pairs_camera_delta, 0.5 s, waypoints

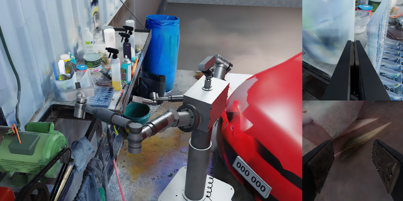R -236 -35 2234, -88 -19 -44, 44 6 -90, 44. L -426 -64 1760, -29 -20 94, 95 -18 25, 0. Base. Camera 1062, 0 -83 -56

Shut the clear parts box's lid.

R: position x=+0 y=+0 z=+0 grip=+1 | L: position x=+56 y=-4 z=-9 rotation rx=+0.0 ry=+0.0 rz=+0.1 | base forward=+0 left=+0 turn_left=+0.0
